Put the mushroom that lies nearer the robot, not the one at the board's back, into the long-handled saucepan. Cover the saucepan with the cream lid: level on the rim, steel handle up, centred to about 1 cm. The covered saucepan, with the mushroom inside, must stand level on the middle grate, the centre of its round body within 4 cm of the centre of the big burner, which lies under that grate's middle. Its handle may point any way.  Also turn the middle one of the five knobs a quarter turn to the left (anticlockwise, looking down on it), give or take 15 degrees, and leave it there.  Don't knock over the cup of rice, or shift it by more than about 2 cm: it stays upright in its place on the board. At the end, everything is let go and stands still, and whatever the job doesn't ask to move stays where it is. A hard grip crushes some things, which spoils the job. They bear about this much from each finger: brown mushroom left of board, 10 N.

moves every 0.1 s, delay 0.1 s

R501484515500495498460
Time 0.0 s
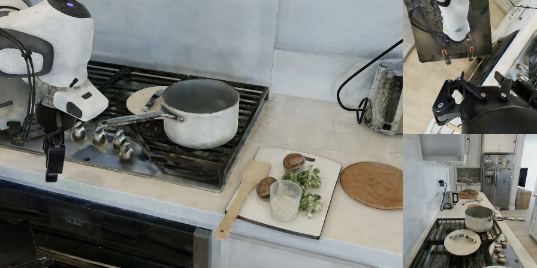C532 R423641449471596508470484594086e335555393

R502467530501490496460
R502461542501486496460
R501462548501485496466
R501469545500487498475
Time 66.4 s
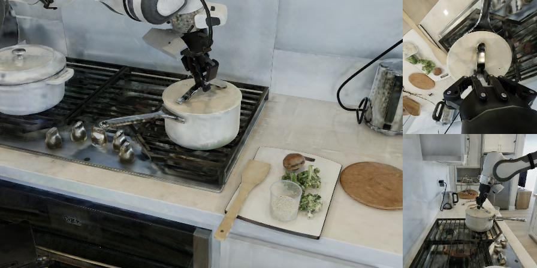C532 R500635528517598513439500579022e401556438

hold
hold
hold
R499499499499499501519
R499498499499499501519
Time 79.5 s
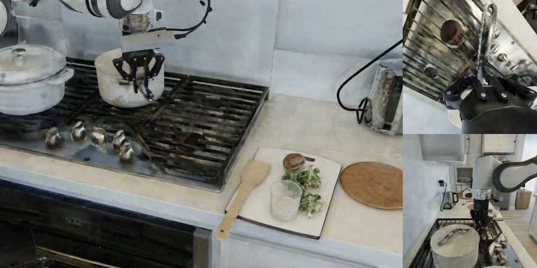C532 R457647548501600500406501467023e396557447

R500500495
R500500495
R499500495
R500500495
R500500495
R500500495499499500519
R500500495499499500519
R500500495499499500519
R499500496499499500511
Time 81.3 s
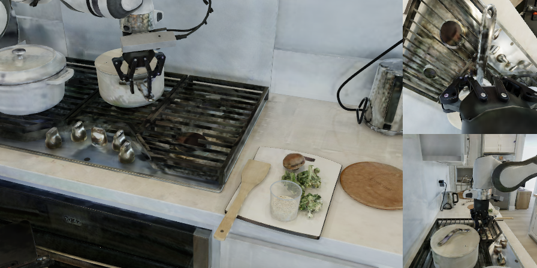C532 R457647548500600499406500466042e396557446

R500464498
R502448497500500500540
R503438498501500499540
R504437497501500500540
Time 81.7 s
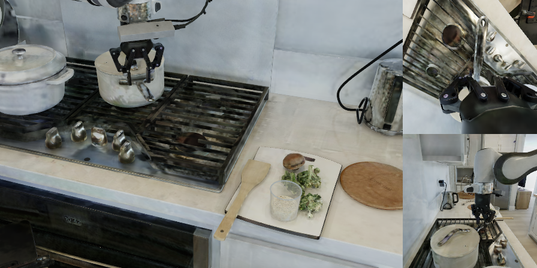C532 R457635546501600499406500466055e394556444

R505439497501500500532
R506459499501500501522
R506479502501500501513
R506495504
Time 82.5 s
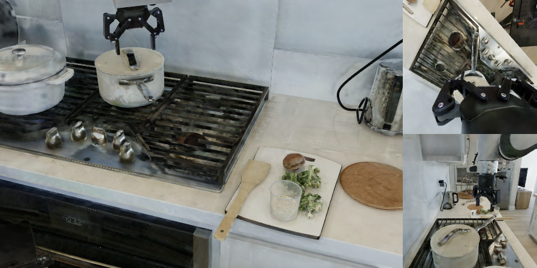C532 R457620544501600499406501466086e393554442

R505502505
R503500504
R501499502
R499498501
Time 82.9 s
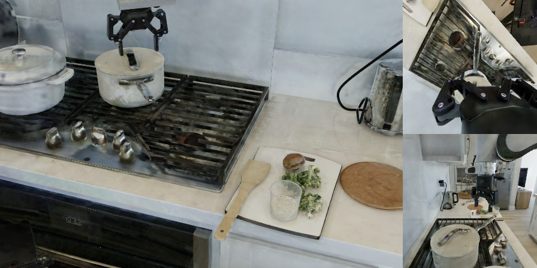C532 R458620545500600500406500466086e394555443

R498499500
R498499500
R498500500
hold
hold
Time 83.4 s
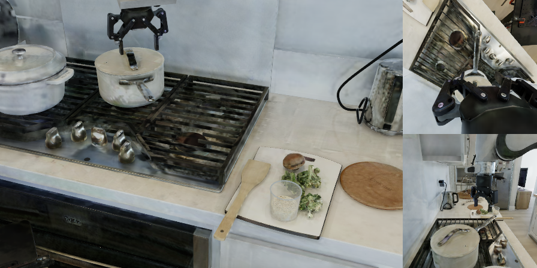C532 R458620545500600500406500466086e394555444

hold
hold
hold
hold
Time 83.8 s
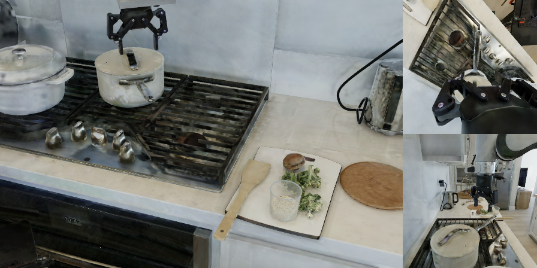C532 R458620545500600500406500466086e394555444

hold
hold
hold
hold
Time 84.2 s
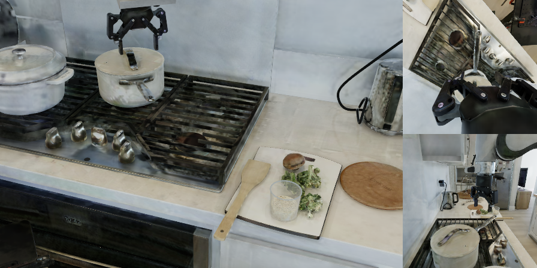C532 R458620545500600500406500466086e394555444

hold
hold
hold
hold
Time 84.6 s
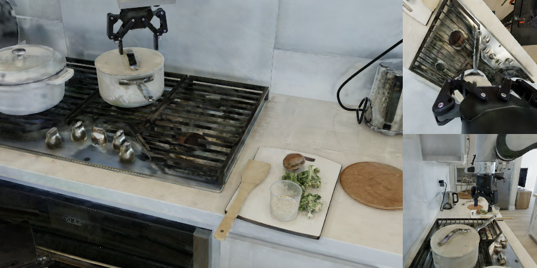C532 R458620545500600500406500466086e394555444

done
